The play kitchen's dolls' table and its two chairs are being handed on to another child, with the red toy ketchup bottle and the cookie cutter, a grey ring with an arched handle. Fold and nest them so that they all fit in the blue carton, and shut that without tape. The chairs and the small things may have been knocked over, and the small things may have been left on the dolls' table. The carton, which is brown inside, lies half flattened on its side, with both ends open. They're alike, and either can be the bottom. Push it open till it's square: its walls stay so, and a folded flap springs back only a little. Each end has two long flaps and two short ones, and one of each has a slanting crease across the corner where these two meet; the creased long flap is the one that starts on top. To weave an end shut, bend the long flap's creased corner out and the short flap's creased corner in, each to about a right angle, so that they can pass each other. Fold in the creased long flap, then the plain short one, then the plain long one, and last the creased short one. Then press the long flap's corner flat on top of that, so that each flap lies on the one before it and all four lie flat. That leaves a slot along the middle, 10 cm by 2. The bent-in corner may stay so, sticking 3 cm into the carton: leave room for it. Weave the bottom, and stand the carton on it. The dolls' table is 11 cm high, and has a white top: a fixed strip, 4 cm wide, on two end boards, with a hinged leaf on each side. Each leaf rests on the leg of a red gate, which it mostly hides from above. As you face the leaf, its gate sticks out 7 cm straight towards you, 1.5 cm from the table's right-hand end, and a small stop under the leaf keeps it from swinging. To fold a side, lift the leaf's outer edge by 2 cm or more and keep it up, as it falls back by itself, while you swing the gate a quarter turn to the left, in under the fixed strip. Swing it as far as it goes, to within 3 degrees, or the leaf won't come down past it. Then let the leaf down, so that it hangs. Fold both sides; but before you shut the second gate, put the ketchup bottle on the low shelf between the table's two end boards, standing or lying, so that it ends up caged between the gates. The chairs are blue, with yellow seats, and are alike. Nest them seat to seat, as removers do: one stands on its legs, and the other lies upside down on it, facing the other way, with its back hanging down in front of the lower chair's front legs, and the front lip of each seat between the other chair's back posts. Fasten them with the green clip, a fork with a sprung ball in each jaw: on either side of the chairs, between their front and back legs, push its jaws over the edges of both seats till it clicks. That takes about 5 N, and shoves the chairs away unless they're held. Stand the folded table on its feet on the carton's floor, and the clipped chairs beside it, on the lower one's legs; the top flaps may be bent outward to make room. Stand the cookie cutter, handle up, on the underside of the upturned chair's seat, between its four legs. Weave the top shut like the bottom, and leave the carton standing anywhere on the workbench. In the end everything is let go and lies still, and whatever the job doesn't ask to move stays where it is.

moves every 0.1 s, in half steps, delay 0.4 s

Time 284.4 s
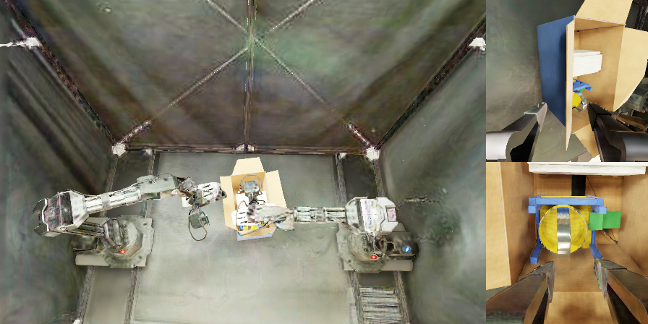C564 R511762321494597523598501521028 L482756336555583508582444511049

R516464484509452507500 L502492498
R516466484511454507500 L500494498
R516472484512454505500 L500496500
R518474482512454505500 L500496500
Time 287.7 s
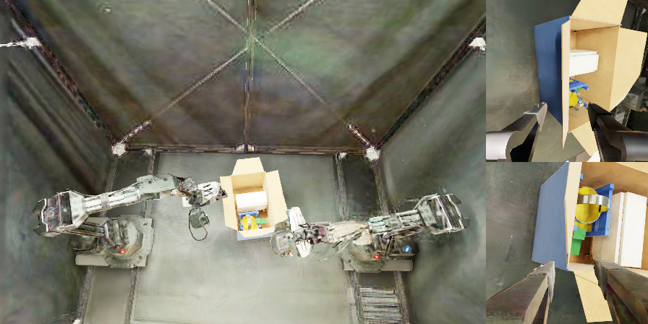C564 R531753307441578520473457586028 L483754336556582509581443511049

hold
hold
hold
hold
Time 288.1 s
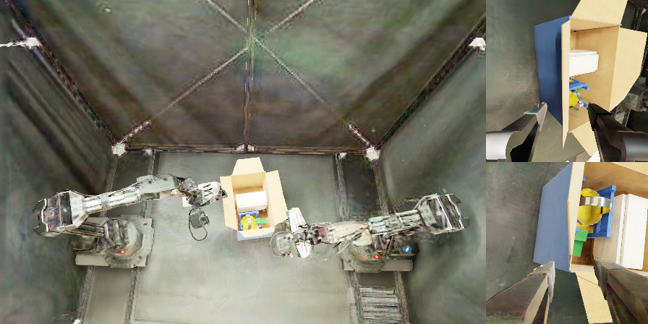C564 R531753307441578520472458586028 L483754336556582509581443511049

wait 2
R492512501498502498500 L510516499
R484524502496500496500 L520532498502500500500
R486518503 L516532500
R485512508 L512534501
R485510510 L510536501
R485512508 L510538501
R491508509 L506528501
R491504507 L504524500
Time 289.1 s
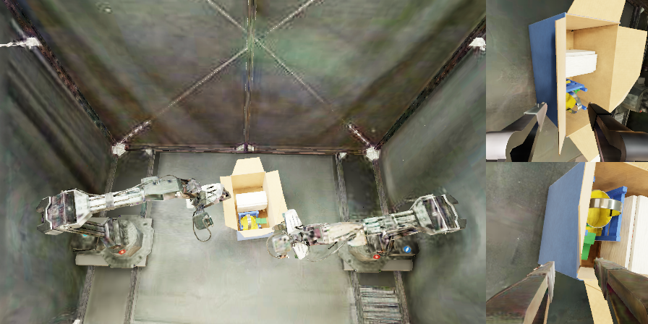C564 R529757306443580518470459586028 L486757336557581510581442511049

R493506509 L502524502
R493508509 L504526502
R493508509 L504526500
R493506509 L502526500
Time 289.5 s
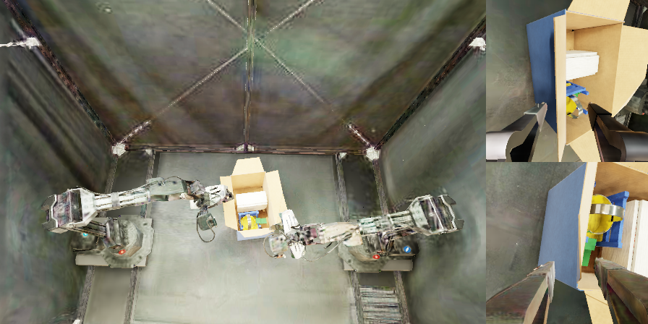C564 R527759306442580518470460587028 L489760336557581510581442511049

R495508510 L502524498
R497502510 L500520500
R499500508 L496514500
R499500508 L494512497
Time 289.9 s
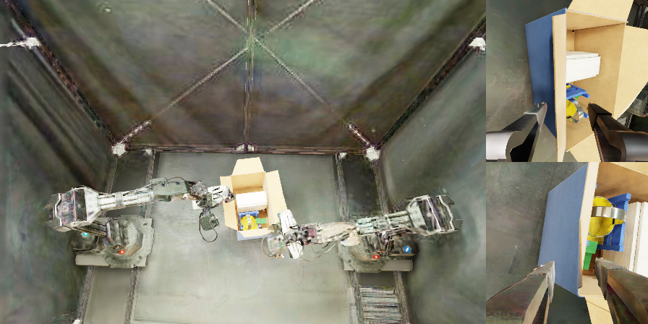C564 R526760307442580517470460587028 L490763337557581510581442511049

R499500508 L494512499
R499498508 L494512499
R501500506 L492510499
R502498504 L494508499
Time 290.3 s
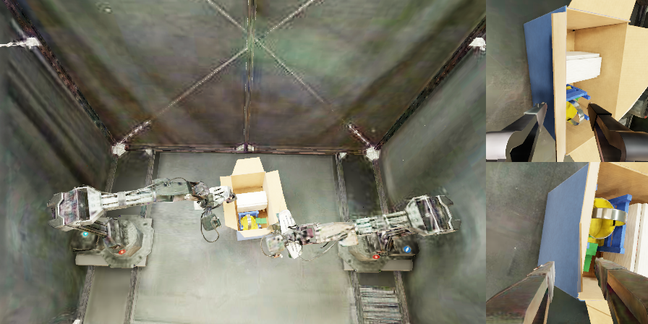C564 R525761307442580517470460586028 L491764337557581510581442511049

L496506502
hold
hold
hold
L500500500502500500460
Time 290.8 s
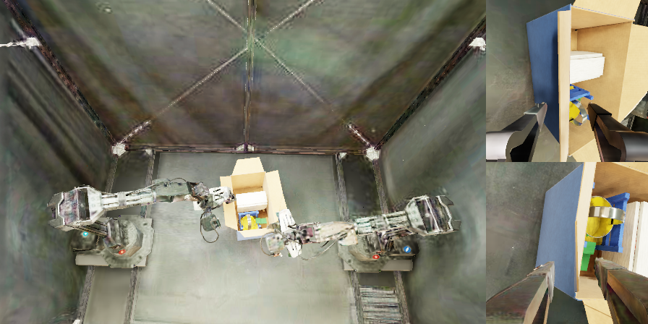C564 R525761308443580518471460587028 L490765337556582510581443511049

L500500498502500502460
L500500500500500500465
L500498498500500500484
L502498498
hold
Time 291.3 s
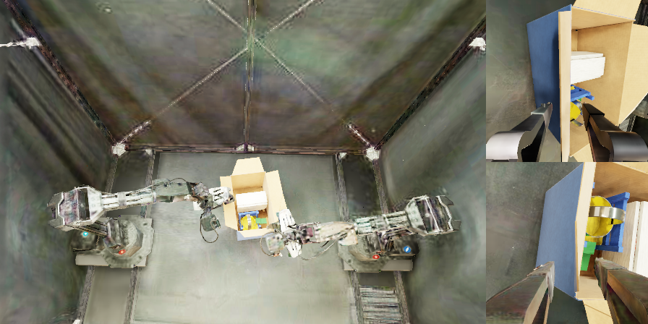C564 R525761308443580518471460587028 L490766337556582510581443511025

hold
hold
hold
hold
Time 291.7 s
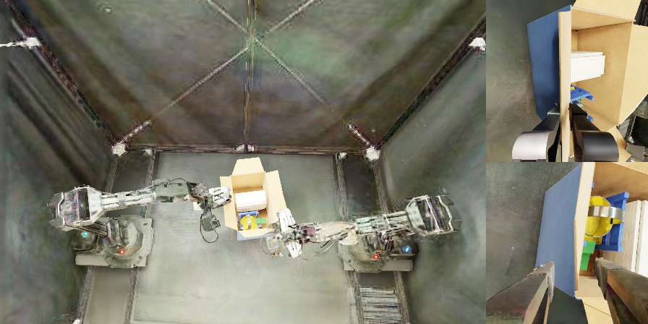C564 R525761308442580518471460587028 L490766337556582510581443511003

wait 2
R498502498488488495480
R498502498479476490480
R494496499469472491490
R490494495465472490500
R489496493463472488500
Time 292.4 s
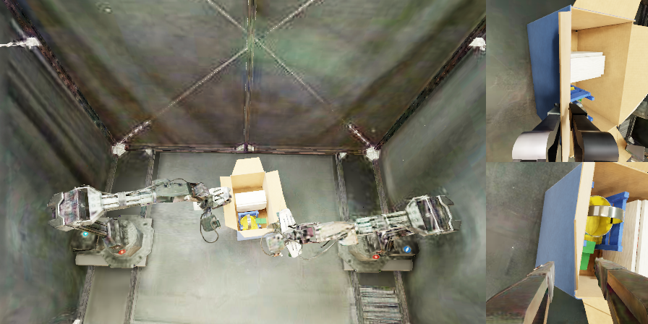C564 R525761308443580517469460586023 L490766337556582510582443511003

R487496493463472486500
R489498491463472484500
R489496491463472484500
R489494493463474484500
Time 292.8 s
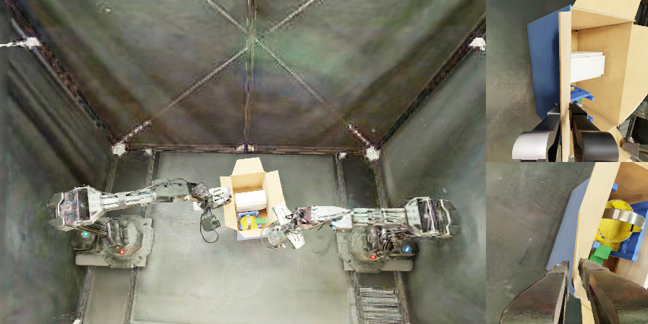C564 R526762308448586495451476584006 L490766337556582510582443511003

R491496491462474482500
R491494493462474482500
R491496493462476482500
R491494493462476480500
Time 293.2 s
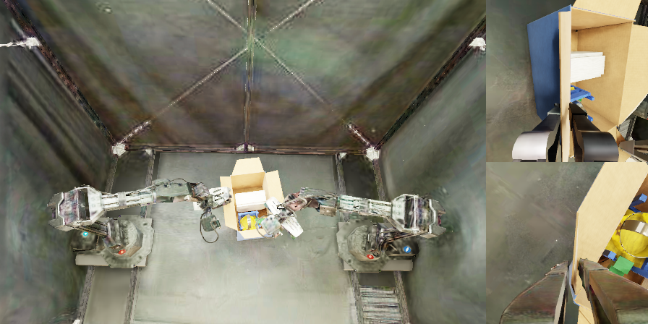C564 R525763308461587469436498577006 L490766337556582510582443511003

R490494495462476480500
R492494495464478480500
R492494495462478480500
R492494495462480478500
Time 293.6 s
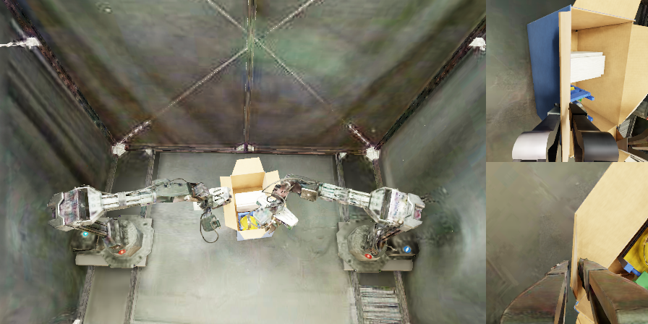C564 R525763308478582447427523565006 L490766337556582510582443511003

R492494495462480478500
R492492495475486487500
R494492495488492497500
R494490495
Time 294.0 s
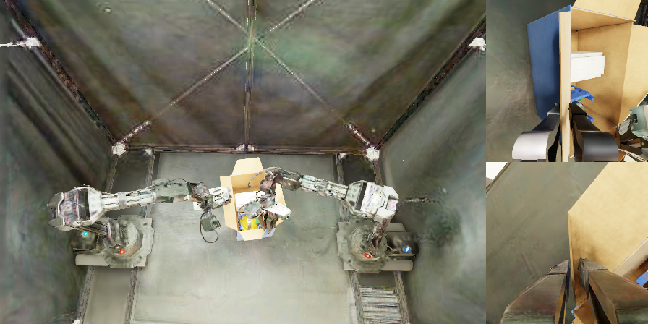C564 R524764308497570429426547548005 L490766337556582510582443511003

R494492495
R494492495
R494492497
R494492497
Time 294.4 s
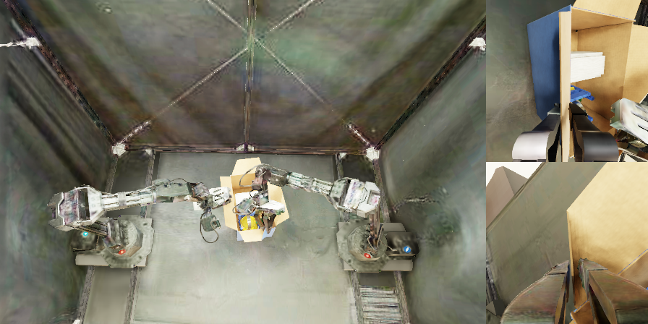C564 R524764307508560421428559537005 L490766337556582510582443511003

R496494498
R498498498
hold
hold
hold
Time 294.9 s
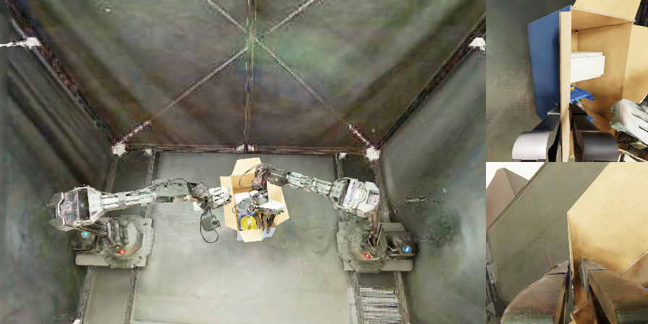C564 R524764307508560420428558537005 L490766337556582510582443511003

R500498498500500500521
R500498498500500500521
R500500498500500500512
hold
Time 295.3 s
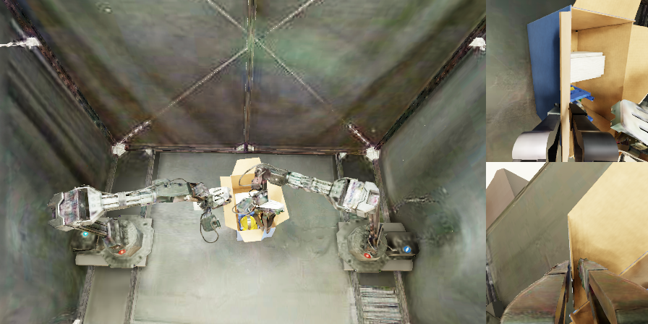C564 R523764307508560420427558536005 L490766337556582510582443511003

hold
hold
hold
R498484518
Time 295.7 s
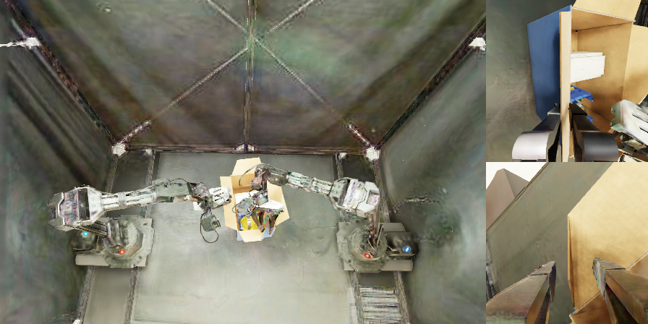C564 R523764307508560420427558536026 L490766337556582510582443511003

R498470540
R510458555500508498500
R525452565502518496500
R546454559502530498500
R559450550502536500500
R549464533500530500500
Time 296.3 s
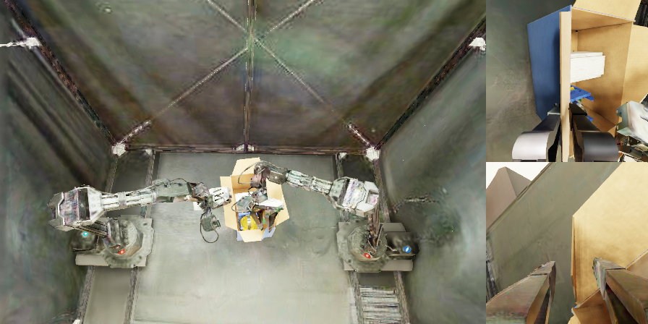C564 R523760309508559420426558535026 L490766337556582510582443511003

R546478525496532498500
R548482523494538497500
R552484526492544499500
R551488528490546499500
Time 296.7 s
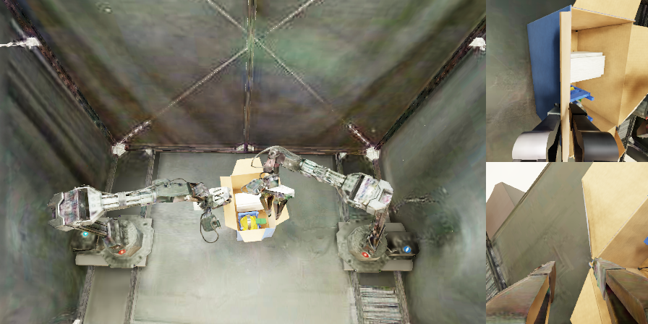C564 R530753319496560420433558547026 L490766337556582510582443511003

R546500523486546499500
R538504518484544500500
R535510516482544500500
R531512513480544500500
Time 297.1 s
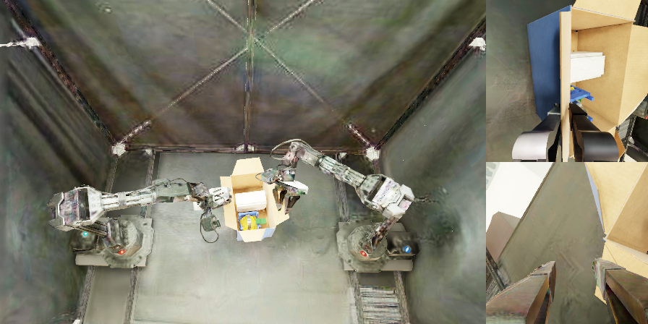C564 R538750323479557421445560558026 L490766337556582510582443511003

R527514513478542502500
R523516512476542501500
R519520514476542503500
R517520512476540503500
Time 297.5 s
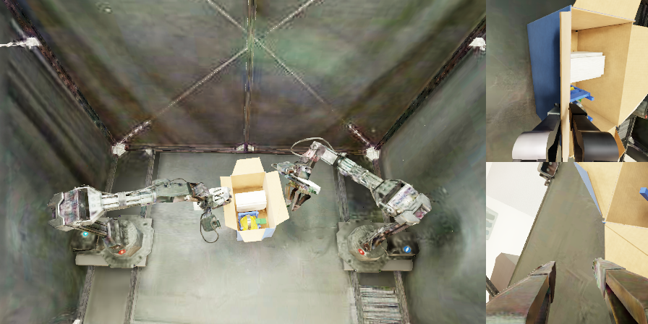C564 R544750326458550424459564565026 L490766337556582510582443511003

R515522514473540505500
R515524512473538507500
R511526511471536509500
R509526511471536509500
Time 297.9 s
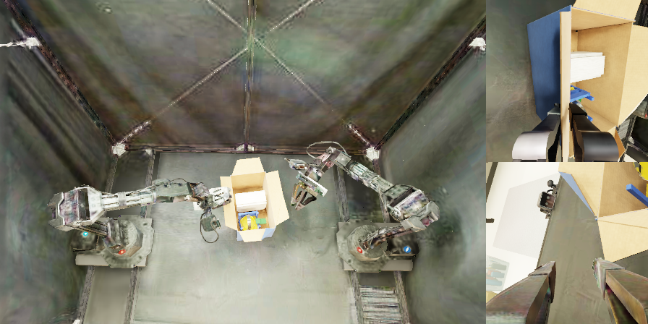C564 R548752328440540431474572564026 L490766337556582510582443511003

R507528513469536509500
R507530513467534509500
R505530511467532511500
R505530509469528511500
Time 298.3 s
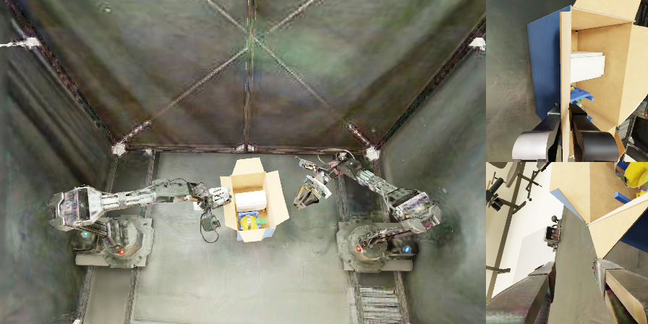C564 R549755329424526441483580558026 L490766337556582510582443511003

R503526506475522507500
R503522506479520508500
R504522504479518508500
R504522504479518508500
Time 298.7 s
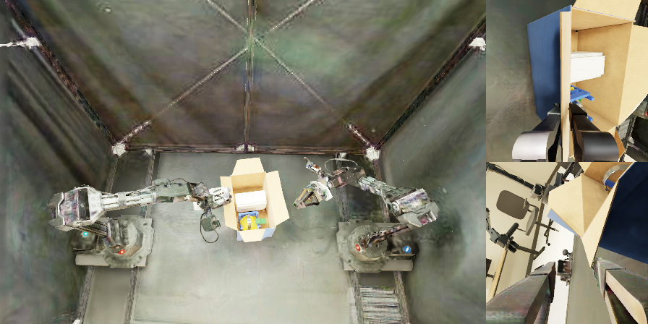C564 R550759331412512453487587547026 L490766337556582510582443511003

R504522504479516506500
R504516500486510503500
R506512499490504501500
R507508495492502499500
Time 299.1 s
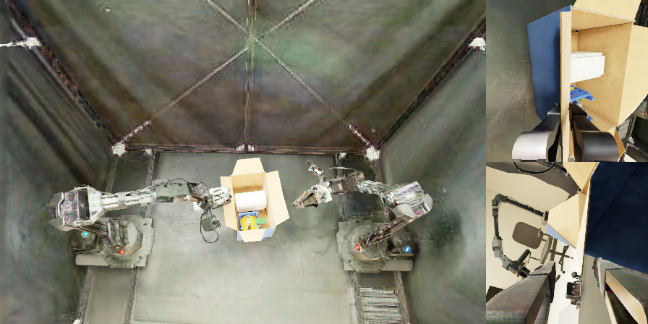C564 R549762332407502463486591540026 L490766337556582510582443511003

R505508494494500499500
R507508495494500499500
R507508495494500499500
R505506494
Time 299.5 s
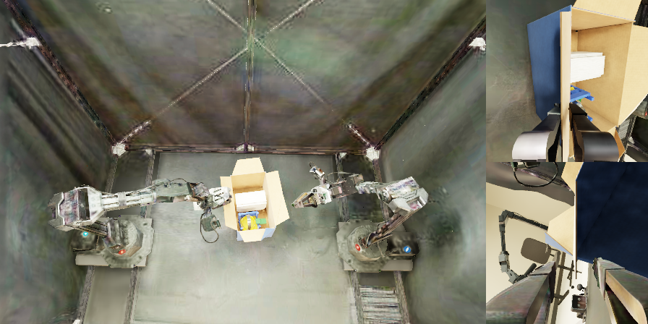C564 R549763333405498468486592536026 L490766337556582510582443511003

R502502498
hold
hold
hold
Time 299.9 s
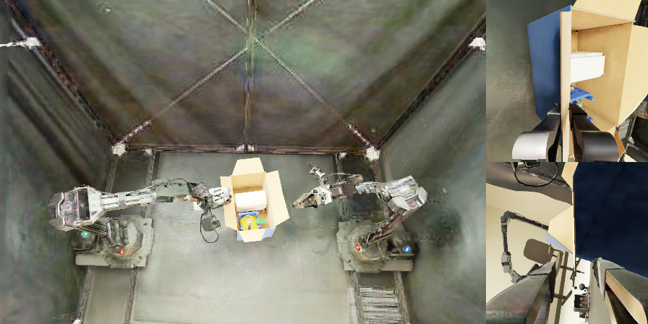C564 R549764333405497468486593534026 L490766337556582510582443511003

R482502496500498498500
R466500494
R466500494
R467498492502496500500
R468496497
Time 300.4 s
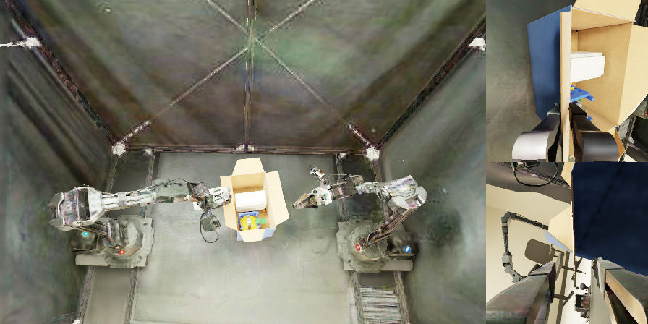C564 R549764332405497468486593533026 L490766337556582510582443511003

R468498495
R478498498
R480496498
R480494500
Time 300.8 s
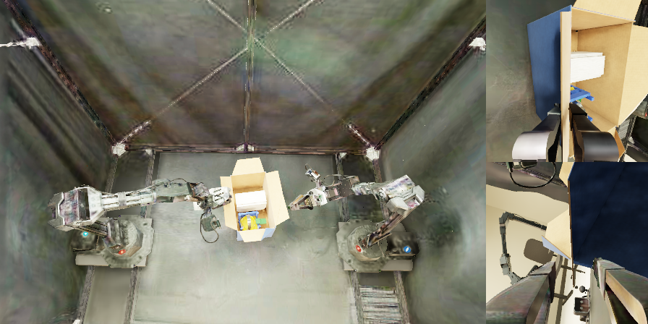C564 R545765331405498468486593533026 L490766337556582510582443511003

R478496496
R478496496
R478496496
R484496500
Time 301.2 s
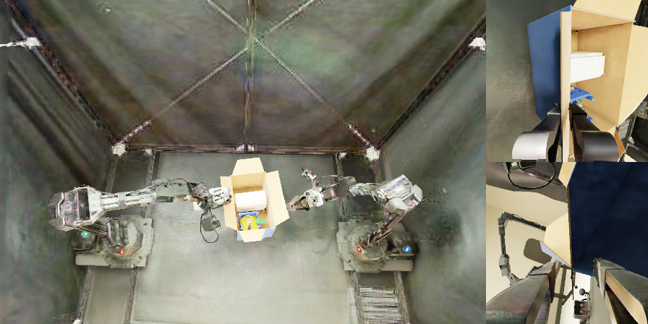C564 R542765330406498467486593534026 L490766337556582510582443511003

R488496501
R492496501
R492496501
R494496501
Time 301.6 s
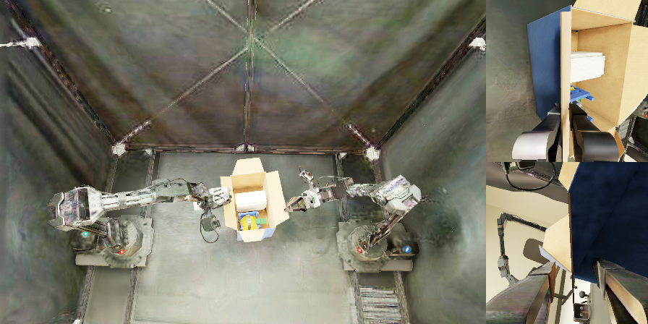C564 R539765329406498467486593534026 L490766337556582510582443511003

R494496499
R496496502
hold
hold
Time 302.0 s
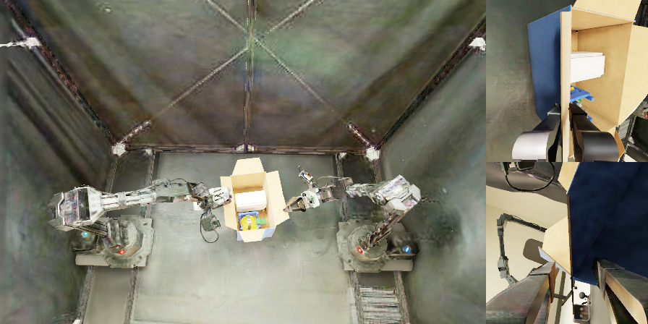C564 R538765329406498467486593534026 L490766337556582510582443511003

hold
hold
hold
R488492497509496487482
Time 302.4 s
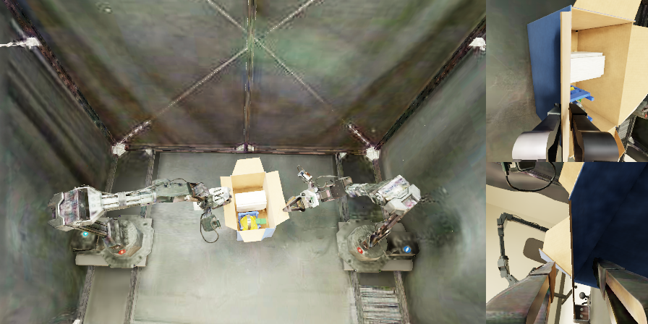C564 R538764329406498467486593534026 L490766337556582510582443511003

R476484497517492472482
R470482497522488464491
R466486496522486462500
R466492496518486460500
R466496496515488457500
R470502497513492457500
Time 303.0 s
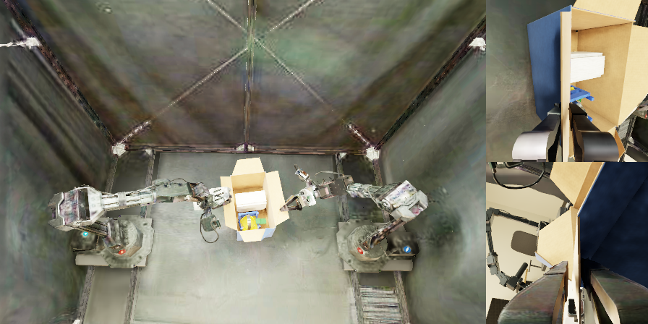C564 R535763329407510464496593537007 L490766337556582510582443511003

R474506497513498455500
R480508500513500455500
R482510500515500455500
R484510500515502457500
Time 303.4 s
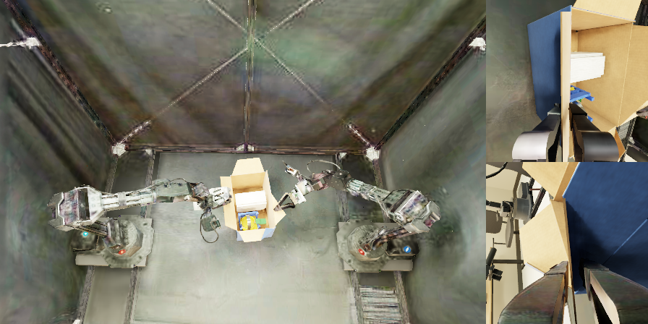C564 R530762328416536459517588544007 L490766337556582510582443511003

R486510501517502458500
R490512503519502458500
R490512503521500456500
R492514503523500456500
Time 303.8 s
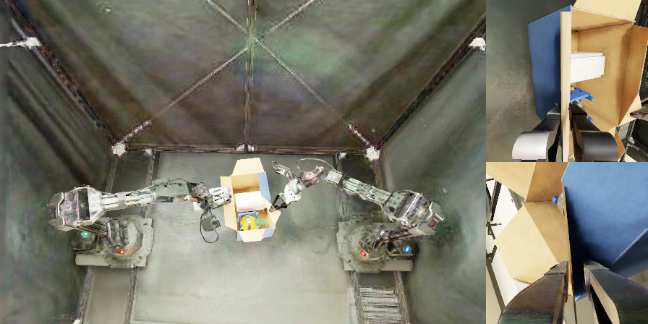C564 R527764328430560462542578546007 L490766337556582510582443511003

R492514503523500456500
R494512503523500458500
R494512503521500458500
R494512503521502458500
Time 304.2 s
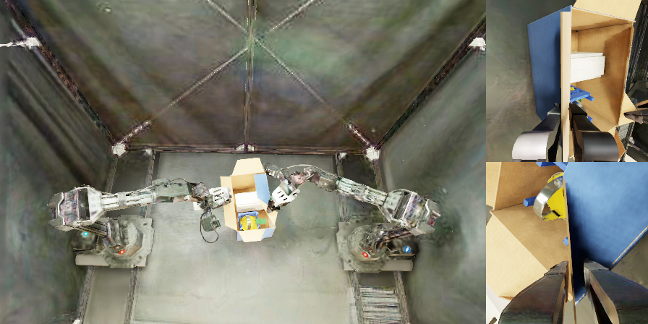C564 R525765328448580469562560551007 L490766337556582510582443511003

R494512503521502456500
R494506503515500473500
R496502504507498489500
R497500506
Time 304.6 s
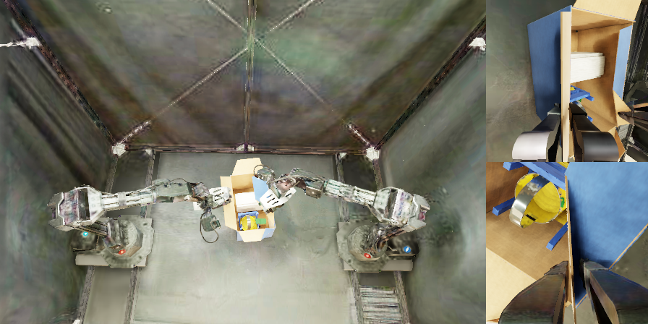C564 R524767327471593479576536554006 L490766337556582510582443511003

R497500506
R495498506
R497500506
R496496504
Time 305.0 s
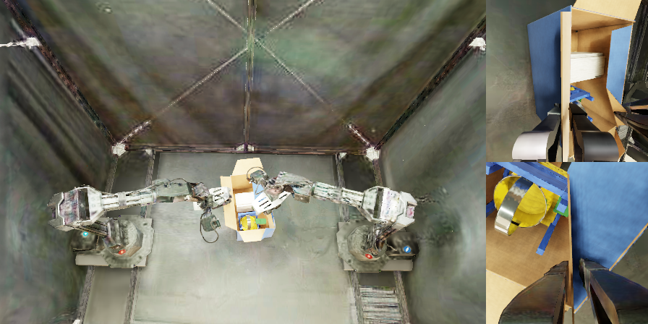C564 R524768327486598485580520556006 L490766337556582510582443511003

R498500504
R498500504
hold
hold
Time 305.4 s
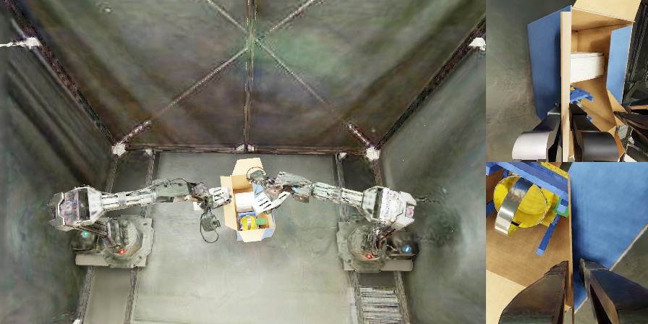C564 R524768327486598486580520556006 L490766337556582510582443511003

hold
R500500502500500500510
R500500500500500500510
R500498502500500500506
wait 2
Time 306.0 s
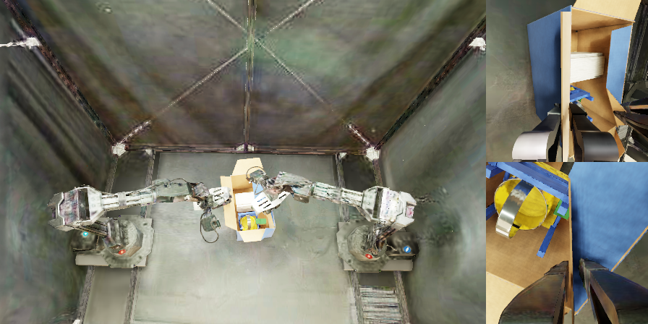C564 R523768328486598486580520556008 L490766337556582510582443511003

hold
R506474505
R509450507
R509430513
R510420521504500504500
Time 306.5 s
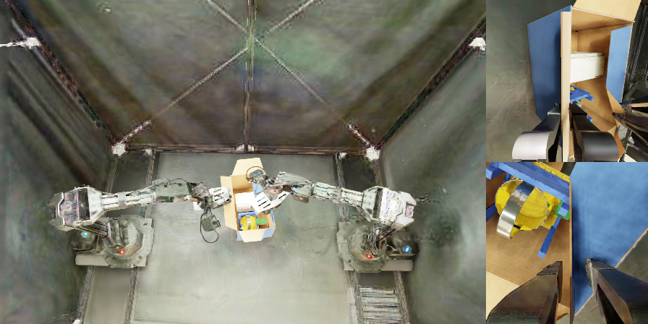C564 R523768328486598486580520556016 L490765337556582510582443511003

R509440547505490513500
R507466571506482519500
R507484581506480519500
R507490583508476521500
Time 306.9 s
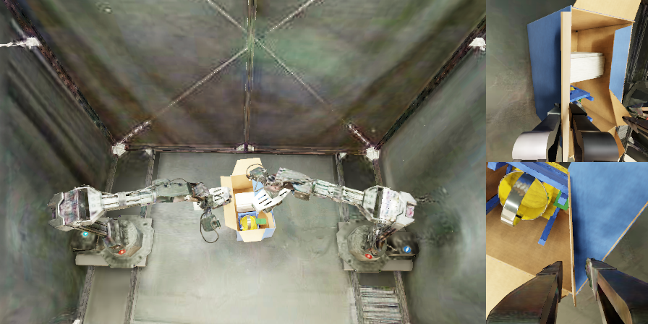C564 R524762328488598485580518557016 L490765337556582510582443511003

R507498581508470523500
R506500557504480519500
R508506553504478519500
R510512553504470521500
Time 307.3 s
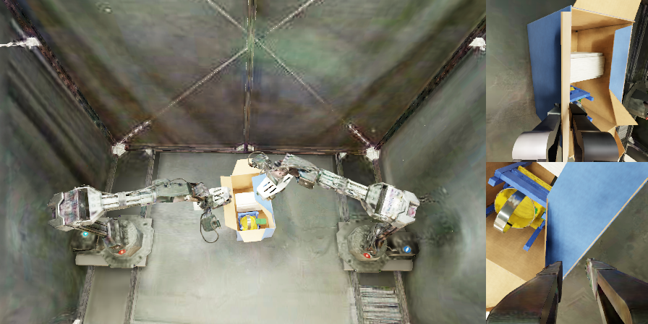C564 R526757340482597487571523567016 L490765337556582510582443511003

R514516556506466523500
R518518556507468525500
R515520546507468525500
R512518541507468527500
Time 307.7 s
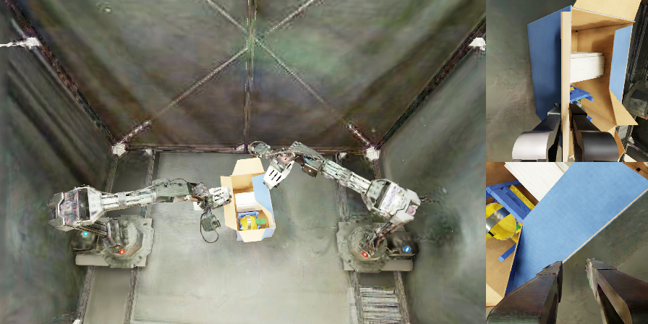C564 R527757351472595487555527579016 L490765337556582510582443511003

R512518537509470527500
R510518535509470527500
R509516531511472529500
R507516529513472530500
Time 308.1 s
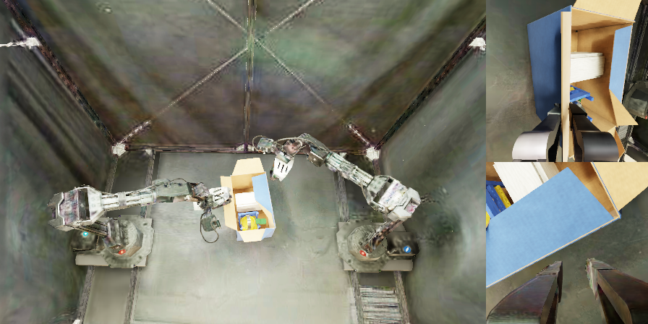C564 R529760361462591485530528591016 L490765337556582510582443511003

R505516527513474530500
R503516526515476530500
R501516526517478532500
R499514528519478532500
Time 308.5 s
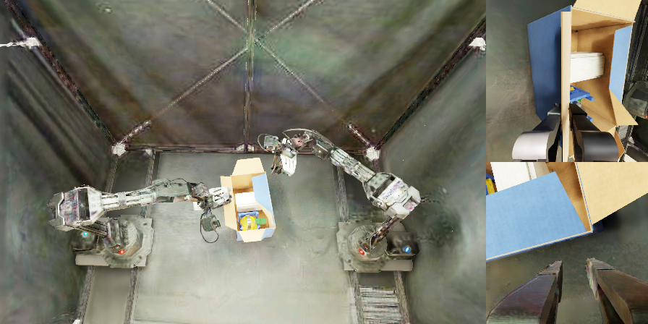C564 R531762367450585483505523597016 L490765337556582510582443511003

R497514530519482532500
R495512530519482532500
R489514531521484532500
R486514533523486531500
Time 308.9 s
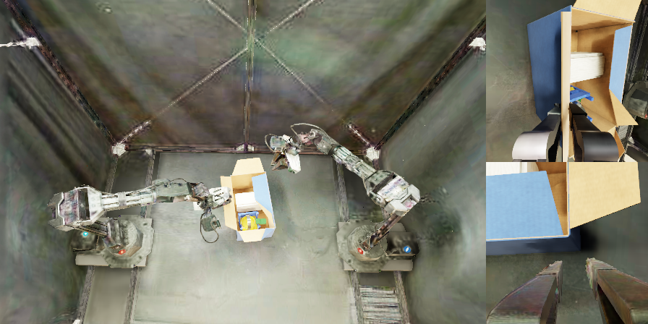C564 R531764372439577483484509598016 L490765337556582510582443511003

R476518536523488531500
R468518541523488533500
R455522529515490526500
R450518521508494519500
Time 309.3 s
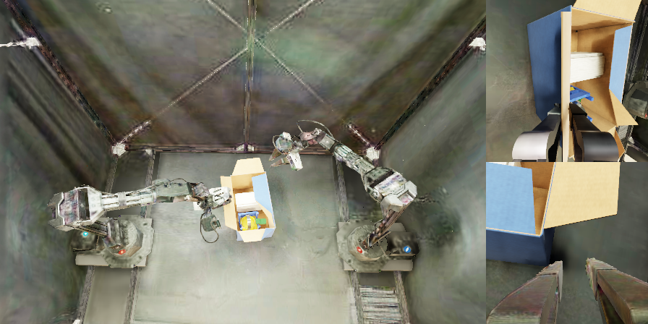C564 R529767378427567485470489595016 L490765337556582510582443511003

R452512513504496515500
R466504502501498510500
R471502493
R473500491
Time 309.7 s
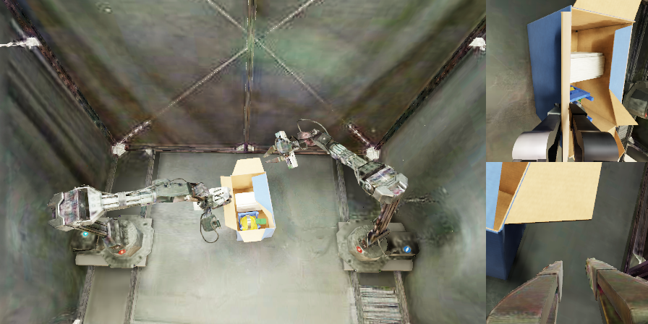C564 R524771384419557487465471589016 L490765337556582510582443511003

R473502487
R475502487
R481502490
R481498492
